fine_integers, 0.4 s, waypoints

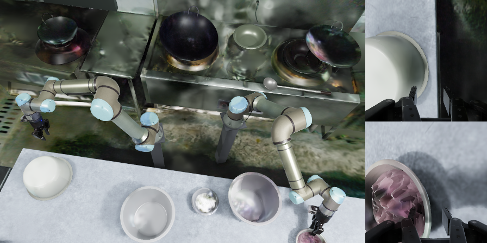R -835 -532 56, -43 25 -87, 76 -43 -50, 43. L 8 971 219, -26 2 -96, 89 -38 -25, 43. Camera -896 258 1676, 50 -10 -86, -19 -98 0
-83478,-53196,5617,-23084,-13386,3446,4301,829,97081,21886,-24590,-16474,3093,4289

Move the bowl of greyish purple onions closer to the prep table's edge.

-83574,-53067,5531,-23101,-13383,3499,283,843,97074,21875,-24588,-16456,3098,4293
